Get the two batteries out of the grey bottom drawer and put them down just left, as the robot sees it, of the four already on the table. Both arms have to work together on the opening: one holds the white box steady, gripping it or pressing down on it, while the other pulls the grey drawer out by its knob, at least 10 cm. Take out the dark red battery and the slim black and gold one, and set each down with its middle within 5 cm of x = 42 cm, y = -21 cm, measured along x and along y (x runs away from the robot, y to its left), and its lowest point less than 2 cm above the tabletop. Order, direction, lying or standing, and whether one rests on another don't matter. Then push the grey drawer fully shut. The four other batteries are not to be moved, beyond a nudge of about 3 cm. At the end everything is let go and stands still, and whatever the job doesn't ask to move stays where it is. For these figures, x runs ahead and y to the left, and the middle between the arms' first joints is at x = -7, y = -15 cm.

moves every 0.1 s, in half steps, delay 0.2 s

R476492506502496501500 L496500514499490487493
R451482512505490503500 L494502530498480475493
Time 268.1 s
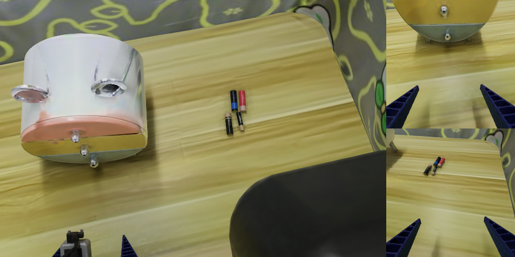C569 R564722308468559574592500540104e610656200 L458723284492560580600501510104e474659167

R433472519507488506493 L492496539499478473489
R431474519507486506493 L490496537499478473492e487538534
R448480515505490503495 L493496527500486484500e473524522
R451482514505490503495 L494498523500488485493
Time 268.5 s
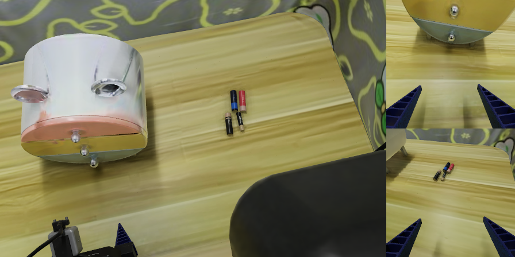C569 R555718311462557573589501545099e608660202 L457724288492563577596484523093e475665172

R440476517507488504495 L496502524498482477494
R451480514505492503500 L494500521498484483500
R449482511505492505495 L495498517498484483495e478516519
R438478515505488505500e502530540 L495500517499478479495e472516519
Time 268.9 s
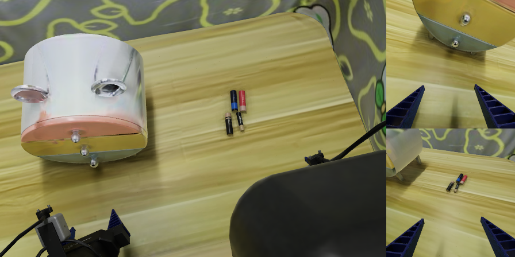C569 R543714314455552572585501552092e607666208 L456724294492565576589471535085e472670177

R451482514505490503500e506526539 L498498516500486485500
R451482514506490502500 L500500515498486483495
R441482513505488503500 L498500516499478479495
R449482511505490503500 L497498512500482485500e480508513
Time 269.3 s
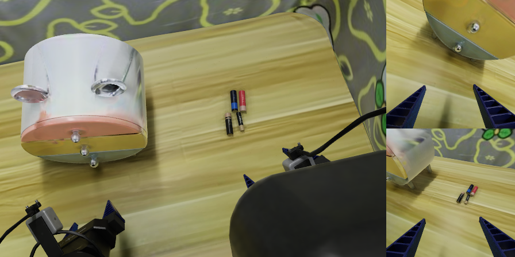C569 R533711316449549571582502558088e605671214 L455724296491567574579460546078e470673181

R451484512505490503492 L497500510498482483500e468506510
R440480515505488503492e494528552 L501500513499482481500
R451482512505490503500e501522550 L501498511500484485500
R449482511505490503495 L498500508498482483493e486506513
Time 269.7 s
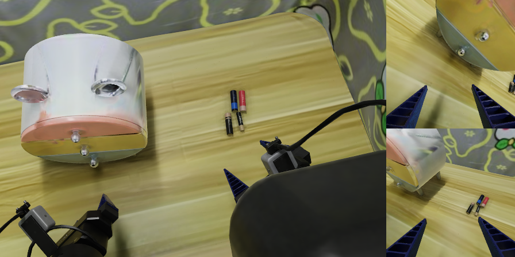C569 R521706319442545568577502564081e603676220 L455724299490569572565450557076e468675184

R441482513505488503500 L496500509499478479493e477508515
R449482511505490503500 L497498510499486487500
R451482512503490503495 L500500506498482485500
R440478515503490503495e486520567 L498498508499476481500e492508516
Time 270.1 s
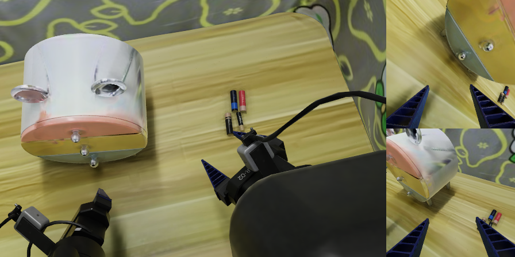C569 R511703322436540566572501569077e600681230 L455724300489571569551444565069e467677187

R453476514503492503500e494514561 L498498508500482485500e471502509
R458472510499494502492 L500498508499486487494
R455462513493496502492 L502500507499478481494
R460462512495496503500e477510564 L500498506500482484500e484504512
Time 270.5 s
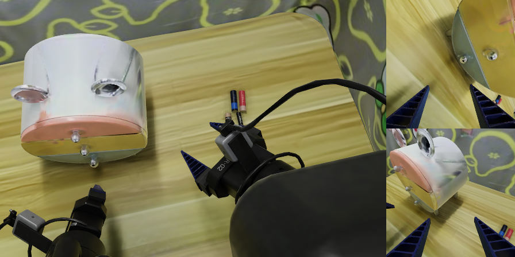C569 R502699324433540563569502573069e597684241 L454724301488573567534440572067e466679190

R471452515493500502490e476506574 L498498506498482485500e470502511
R474444514486504498490 L498500506496480482500
R474444512491502502494 L502498507500484485500
R480444511489504501489e460492580 L498500506500482485495e485502510
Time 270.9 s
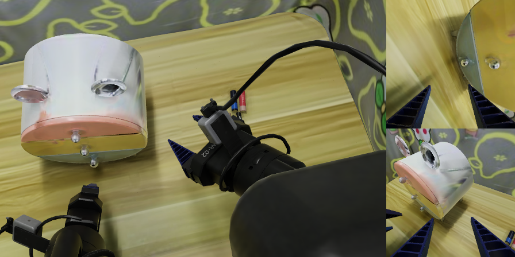C569 R495690327433545559569508572056e590685254 L455724302488576564514437577064e464680193

R484440512480508499490e446482602 L498500506499476481495e478502513
R484438514489504501494 L498500506499484487500
R479444515489502501488 L501500504498484485500
R477444517482502497489e441456596 L501500504497476479500e487504517
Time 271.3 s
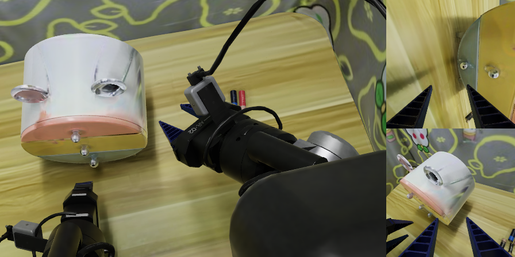C569 R492679329434550557571516568046e578683270 L454724303487577562497437578059e462681196

R477448517488502499494e465454592 L498498506500482485500e470500511
R472460528493492494490 L500500506500484485495
R457466530490482491490 L502500507497476479495
R471472525495490497494e489452563 L498500506498482485500e482502514
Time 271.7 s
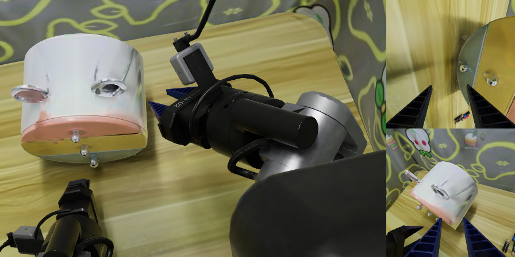C569 R488671331435556551571521567033e571677283 L454724304488579560479439577058e461682198

R473486522497486497493e514456557 L498498508500482485500e472498511
R466496526500476492494 L500500506499476481500
R458494532500474494493 L502500509498472477495
R461500531500474494495e508446550 L499502510498470477500e492506523
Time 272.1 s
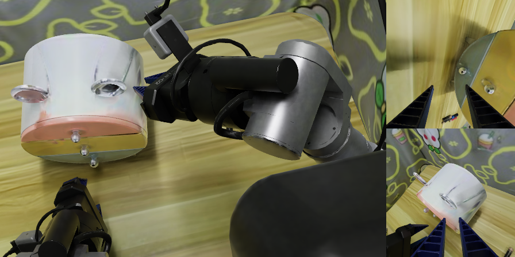C569 R479667336431561539561521576020e568666297 L454724305490582557457445572055e459683201

R463500531500476492493e513440553 L499500512498470477495e480502522
R465500532503476490495 L499502512497472479500
R461502529502474494494 L498502514498470477500
R463502530500474494500 L498502514498468477500e493504525
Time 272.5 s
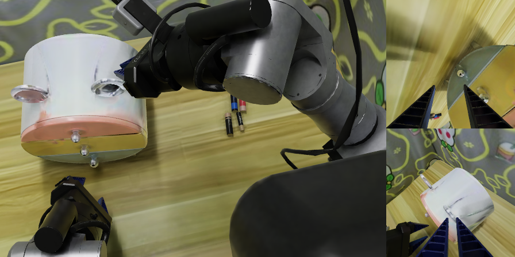C569 R472666341428564526548519586013e567657304 L454724307492584553436455562049e459684205

R459504529500474494500e478434529 L498502516498468477500e481502524
R455506528500474494500e472428528 L498504516497472481500
R464530536502480492492 L497506518497470481494
R461546531500482494492 L496506522497468481494e495504534
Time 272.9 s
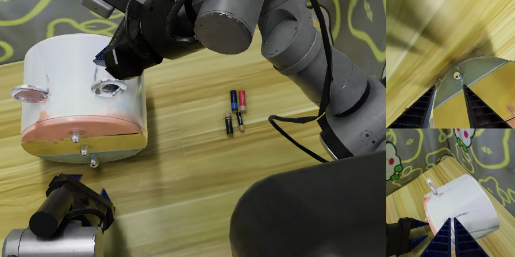C569 R463667346426567511530516594007e562646309 L454724310494586550417468545048e459685210

R477536517497490495500 L498504514497480489500e472496519
R489534511 L499504512496486493500
R488540507e500496500 L501506513497484489500
R491546504e500498500 L498504516499484489500e481496516
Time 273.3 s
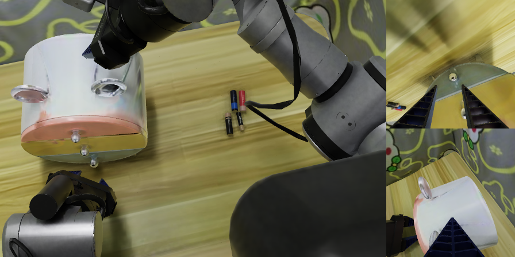C569 R457674351428569504520515597000e555639310 L453726313495588547406480528043e458686216

R499538510 L497504512498486491500e466492510
R496526507 L497504510499488496500
R494524500 L502504509500490494500
R496520501 L502504509498490493500e480496511
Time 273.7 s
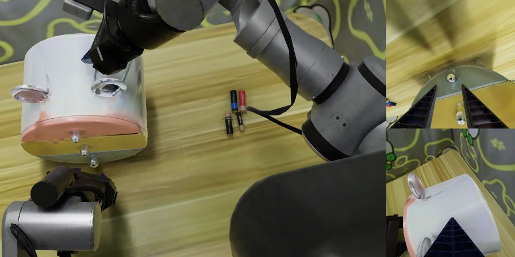C569 R455681352428569504520515597000e554639310 L453726315496589545403485519043e455685219

R498518501e503492503 L500502508499492496500e472492511
R499516502e505490505 L498502506499496498500
R502512507 L501502504499494496500
R499510504 L498500506499492496500
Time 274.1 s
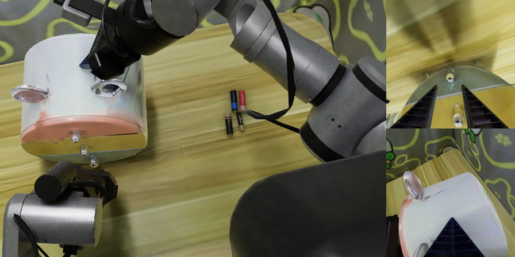C569 R454684352428569503520516597000e553639309 L453727317496589544401489513043e452685221

R499514502 L500502506499494498500e483494508
R500516500 L498502506501496498500e476492504
R502514499
R505514497
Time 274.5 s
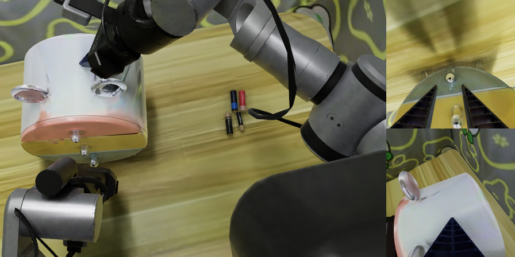C569 R453685353427568504520515597000e553638310 L453727318496590544401492508043e451684222

R505514497
R505516497
R505516497
R505514497
R505514497
R505516497
R507516498
R507514496
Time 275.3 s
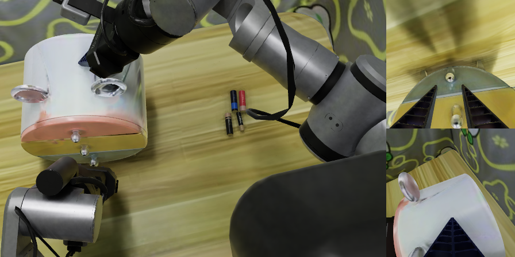C569 R453685353427568504520515597000e553638310 L453727318496590544401492508043e450684222

R507514496
R507516498
R507516498
R507516498
R507514498 L499514510499488496493
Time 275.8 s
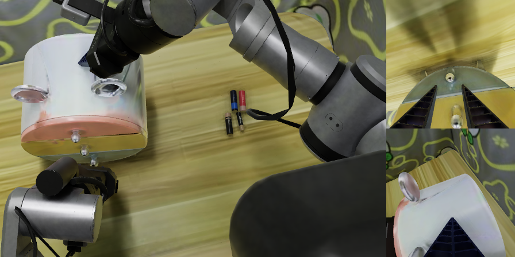C569 R453685353427568504520515597000e553638310 L453727318496590544401492508043e450684222

R507514498 L499530520501478490493
R507516498 L501532527501478490493
R507516498 L496530522500480492500e500500516
R507514498 L497520518502490494500e485496509
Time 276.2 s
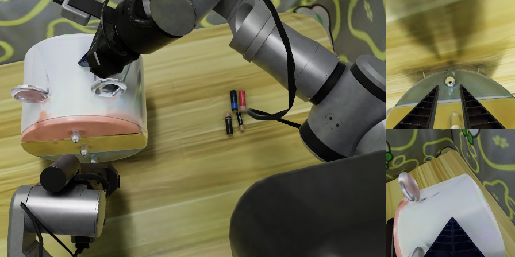C569 R453685353427568504520515597000e553638310 L453731320496590543400497498036e452685223

R507514498 L498514508
R507516498e505492505 L501504504500500500467
R507516498e505492505 L501500504500500500467
R509516498 L501498504502500501481
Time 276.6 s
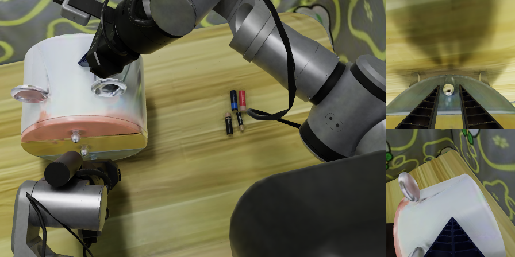C569 R453685353427568504520515597000e553637310 L452736323496590543400500492026e452684225

R509516498 L499498504502500501483
R509516498 L499498504502500501483
R509516498 L499498504500500500483
R509516498 L503498482
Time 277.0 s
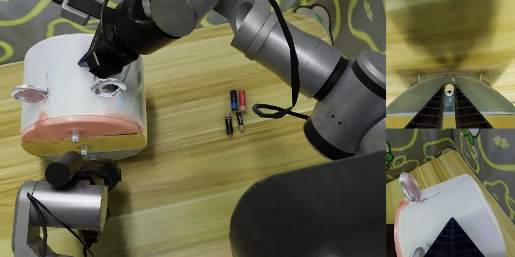C569 R453685353427568504520515597000e554636310 L452736323496590543400500492017e452684223

R509516498 L504498460
R509516498 L506498439e492494438
R509516498 L506496431e492490428
R509516498 L506496439
R509516498 L506496439
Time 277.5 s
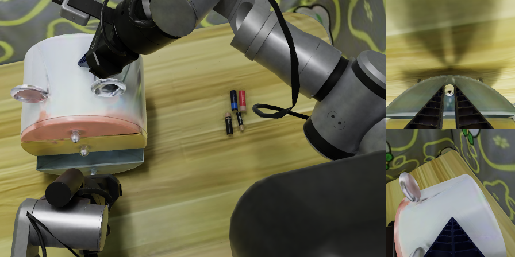C569 R453685353427568504520515597000e554636310 L453736312496590543400500491017e452683214

R509516498 L507496436
R509516498e505490505 L507496442
R509516498e507490506 L505496450
R508516500 L505496450
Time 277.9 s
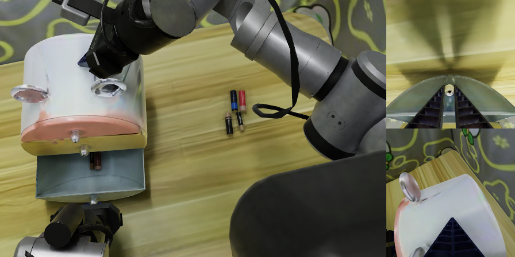C569 R453685353426567504520516597000e554636311 L454736299496590543400500491017e453681201

R508516500 L504494470502500501519
R509516498 L502492492502500501519
R509506498 L501468504502502501516
R509496498 L499450502
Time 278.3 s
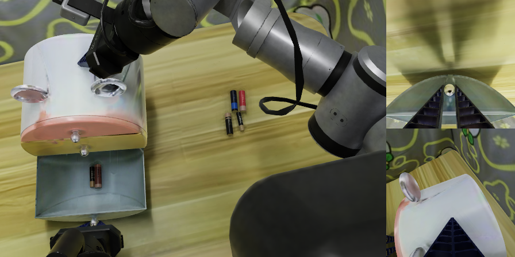C569 R453685353427568504520516597000e554634311 L455735292496590543400500491033e453678194

R506476500 L497428520500500500500
R501456502 L496422532
R498452501 L494448554498500499500
R499464502 L493484556494502498500e486520585
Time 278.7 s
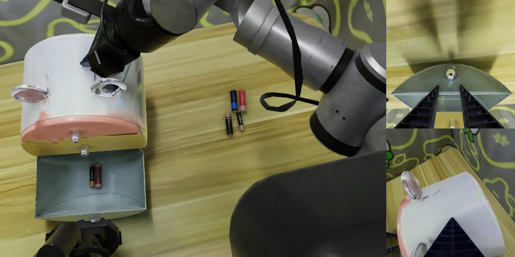C569 R454681352428570504520516597000e555633312 L455724294497591541400501492035e451679200

R502472501e506476508 L494500552494500498500
R499476502e507478506 L496502540496500499500
R501488504 L498500524
R501492502 L497500520498500499500e479494525
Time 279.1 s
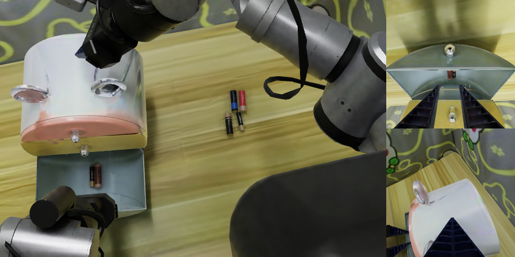C569 R454675352428569504520516597000e555629313 L454723304498593538400502492035e447682213

R502492501 L499500520e476492529
R502490501 L498500522498500499500
R500492500 L500502516
R500494500 L498500514498500499500
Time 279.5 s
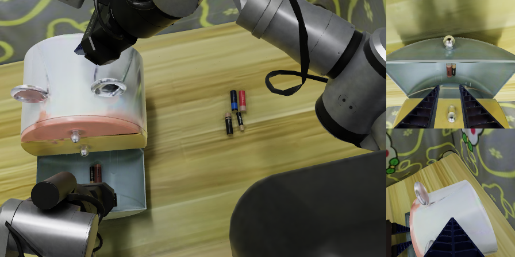C569 R454674352428569504520516597000e555627313 L454723307499593536400502492035e444681219

R499494502 L498500514e481492518
R501492502 L498498514e477490517
R499492502 L497500512498502501500
R500494500 L501500511
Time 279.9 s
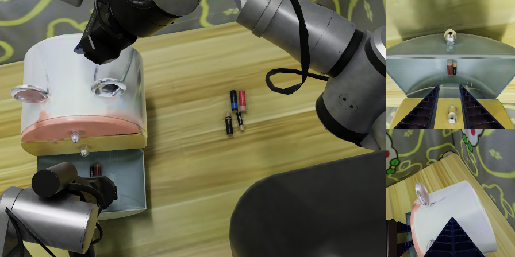C569 R454673353428569504520515597000e555627313 L453724309499594535400502491035e443681222

L500498508
Le491496502
hold
hold
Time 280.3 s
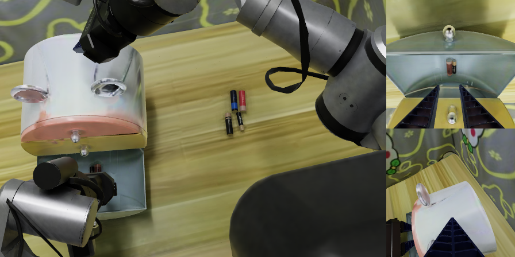C569 R454672352428569504520515597000e555626313 L453724310499594534400502492035e441680224

hold
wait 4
L499520510
L497542518
L496560522
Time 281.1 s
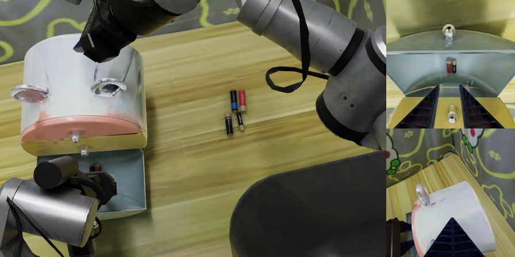C569 R454672353428569504520515597000e555626313 L453725312499594534400502492035e441680224

L496566524
L498548516
L499538512
L498536516
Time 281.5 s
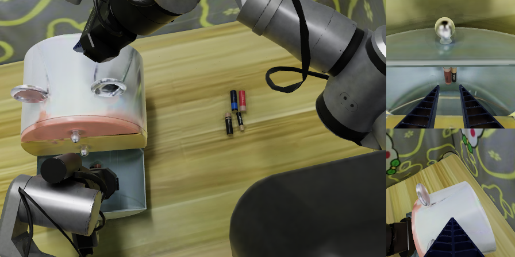C569 R454672353428569504520515597000e555626313 L452736316499594534400502492035e443681225

L498526508
L499516504
L501512504
L501510502500500500464
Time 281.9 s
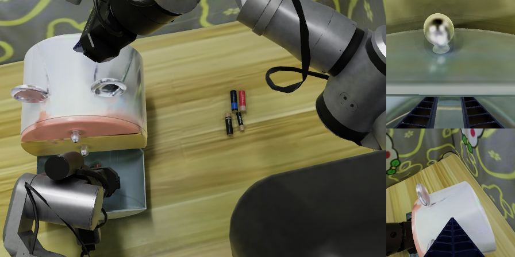C569 R454672353428569504520515597000e555626313 L452741318499594534400502492035e444681227

L500506500500500500464
L501504498500500500476
L501504498500500500477
L502490492500500500477
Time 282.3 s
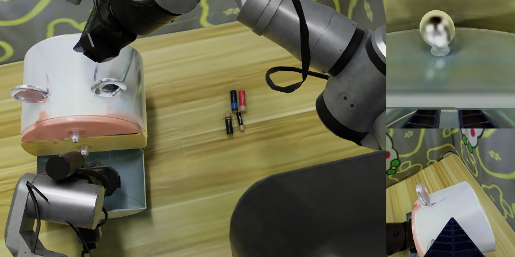C569 R454672353428569504520515597000e555626313 L452742319499594535400502492024e444681227

L501478488
L501468490
L498466491
L499478496e507502498
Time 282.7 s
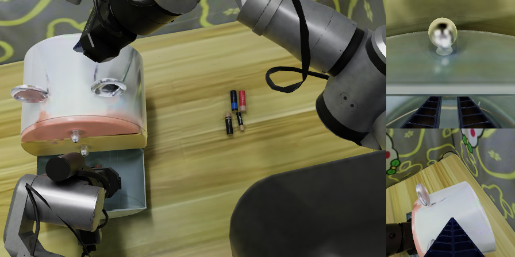C569 R454672353428569504520515597000e555626313 L452739317499594534400502492024e444681226

L498492499e508504500
hold
hold
hold
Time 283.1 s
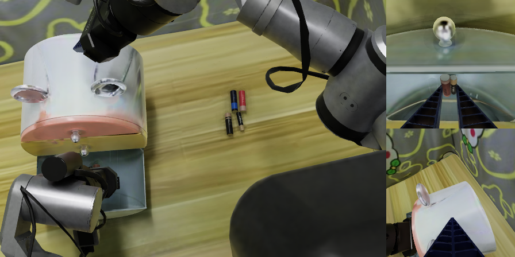C569 R454672353428569504520515597000e555626313 L452736317499594534400502492024e444681226

L508474492
L519450484
L533432484
L541426484
L558440499
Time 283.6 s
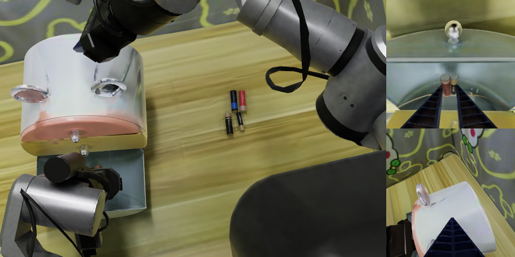C569 R454672353428569504520515597000e555626313 L455730314499594534400502492024e444681226

L568460510
L553478510
L552490516500504500490e501496535
L561500520e505494543
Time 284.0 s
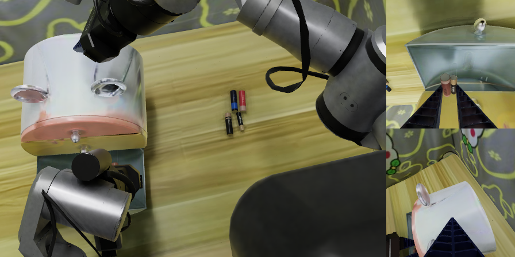C569 R454672353428569504520515597000e555626313 L467720313499594534400502492024e448682232

L549502517
L549504517
L558506524
L547502519e502490538
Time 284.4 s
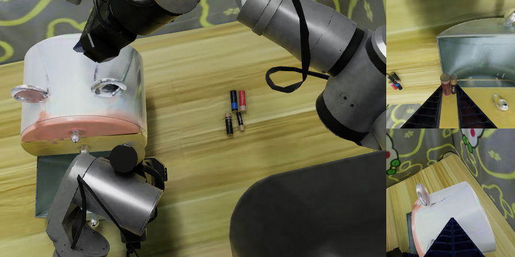C569 R454672353428569504520515597000e555626313 L477720317499594534400502492024e450682239

L542506521499502502490e496486540
L547510533
L559512543
L552514545
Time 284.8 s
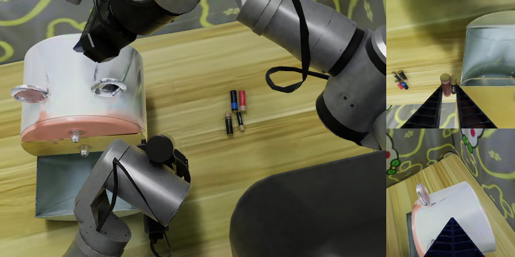C569 R454672353428569504520515597000e555626313 L488721322499594534400502493024e453681247

L543518547499502502490e513478553
L539520548e506474555
L528518551
L530520549
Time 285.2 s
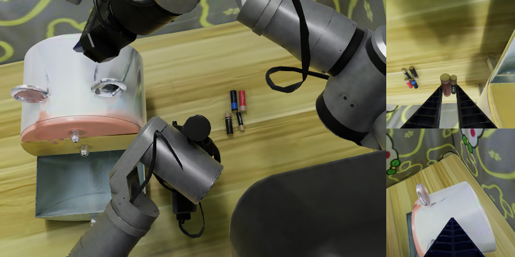C569 R454672353428569504520515597000e555626313 L496724330499594534400502493024e459679255

L526520548
L523518547501502502490e513474543
L521518545e510470542
L517516544
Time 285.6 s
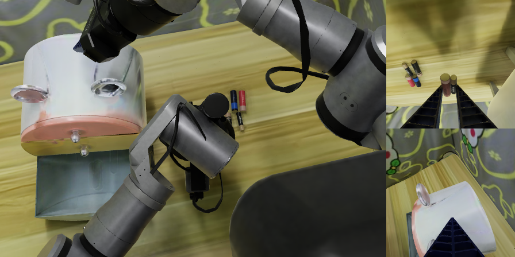C569 R454672353428569504520515597000e555626313 L502728340499594534400501494024e463675263

L520516541
L521516539
L517516536
L516516533e518468534
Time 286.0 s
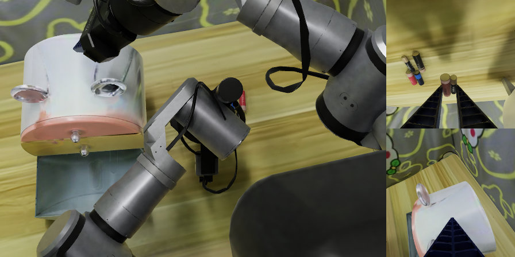C569 R454672353428569504520515597000e555626313 L507732350499594535400500495024e468669271

L513520530e516468533
L504522530
L506526518
L507526512
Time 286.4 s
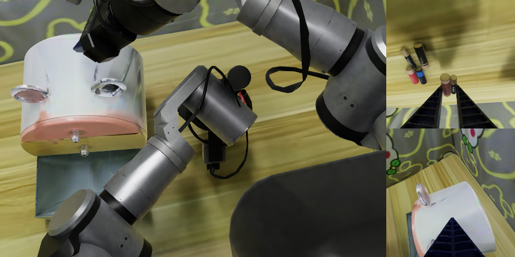C569 R454672353428569504520515597000e555626313 L510736356499594535400501495024e472665275

L501518504
L499516502e499488510
L501516502e499488510
L493512504
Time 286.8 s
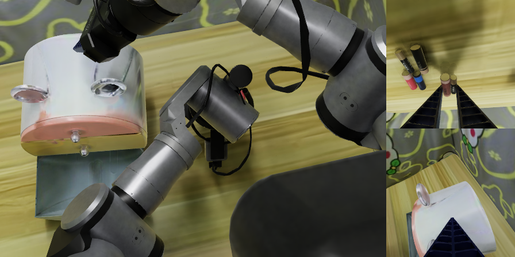C569 R454672353428569504520515597000e555626313 L512741357500594534400502494024e476663277

L498512501
L502512501
L500512500
L500508500
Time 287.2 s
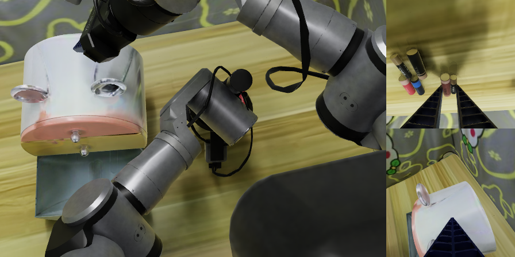C569 R454672353428569504520515597000e555626313 L511743357499594534400501495024e476662278

L500508500
L500510500e500490508
L498510499e500488508
L495502505
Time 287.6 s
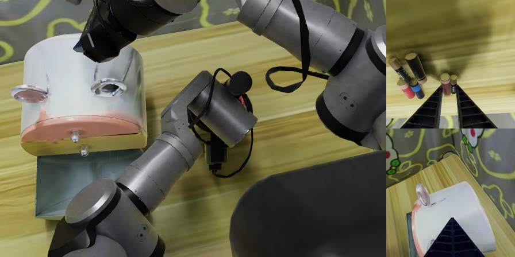C569 R454672353428569504520515597000e555626313 L512746357499594534400501494024e477662278

L497500503
hold
hold
hold
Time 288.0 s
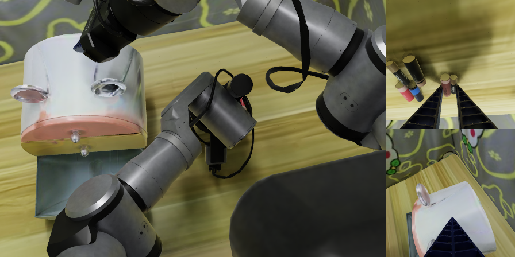C569 R454672353428569504520515597000e555626313 L511746357498594534400500495024e476661278

L500500500500502500514
L500500500500502500511
L500500500500500500509
hold
hold
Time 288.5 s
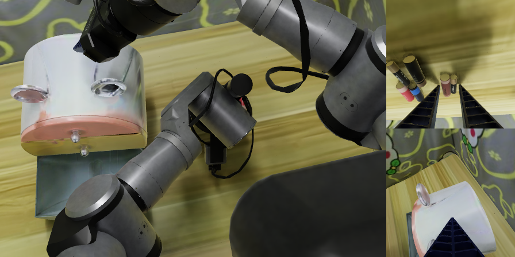C569 R454672353428569504520515597000e555626313 L511746357499594534400500495034e476661279

hold
L500476500
L498452499
L493440486
L485438471
L489460472
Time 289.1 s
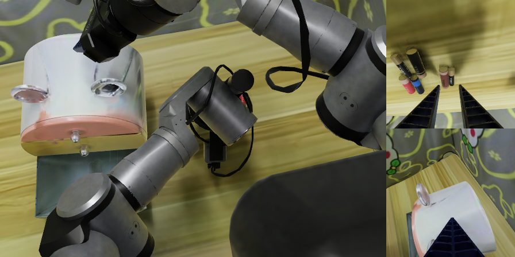C569 R454672353428569504520515597000e555626313 L510738356498594534400500495034e471661278

L484472465
L472474449
L465474443e454538455
L472474443499500498493e466542448
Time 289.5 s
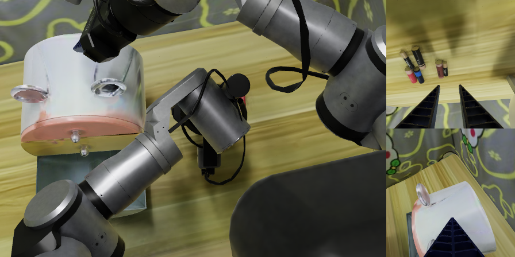C569 R454672353428569504520515597000e555626313 L505731349498594534400500495034e461663275

L471476438499498496493
L465474443
L468476442500502500495
L466480439e477530446
